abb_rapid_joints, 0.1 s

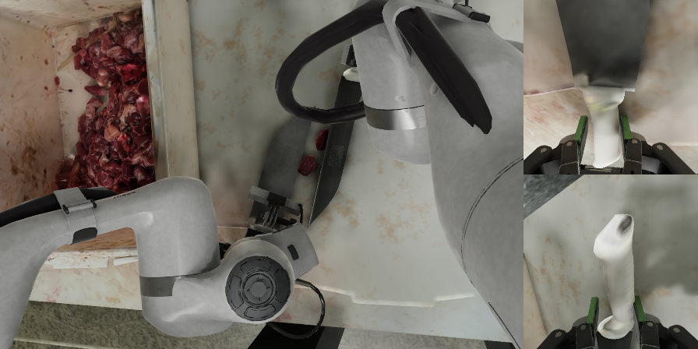R joints 17 55 11 -101 100 164 -60, 578 55 40, 25 55 -80, -15 -79 -59, 42. L joints -122 -60 133 -151 105 117 -65, 256 247 20, -13 32 -94, -33 -91 -27, 41. Camera 453 -14 841, -6 28 -96, -2 -96 -28
T_ROB_R: MoveAbsJ [16.7,54.8,11.2,-100.9,100.2,163.7,-60.1], vmax, fine, tool0;
T_ROB_R: g_MoveTo 41.6;
T_ROB_L: MoveAbsJ [-121.6,-59.7,133.1,-150.6,104.6,117.4,-64.9], vmax, fine, tool0;
T_ROB_L: g_MoveTo 40.9;

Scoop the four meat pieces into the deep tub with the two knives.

T_ROB_R: MoveAbsJ [17.8,55.5,11.4,-99.0,107.1,165.7,-66.0], vmax, fine, tool0;
T_ROB_R: g_MoveTo 2.5;
T_ROB_L: MoveAbsJ [-122.7,-60.3,132.0,-150.4,102.7,116.3,-65.6], vmax, fine, tool0;
T_ROB_L: g_MoveTo 0.9;
